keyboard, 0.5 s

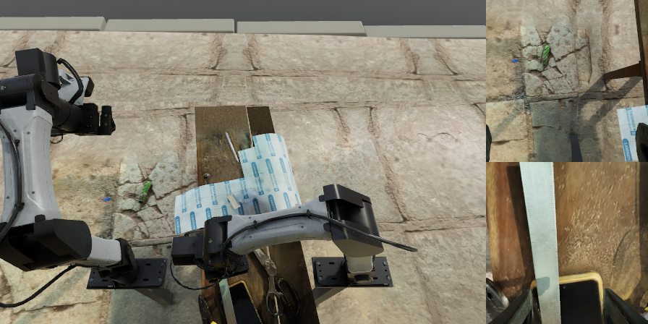R -41 800 173, 2 100 -2, 97 -2 26, 48. L -369 571 458, -2 89 45, 100 0 3, 98. Camera 873, 0 85 53, 100 0 0

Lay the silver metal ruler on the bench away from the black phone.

R> a4 f4 s4 x1
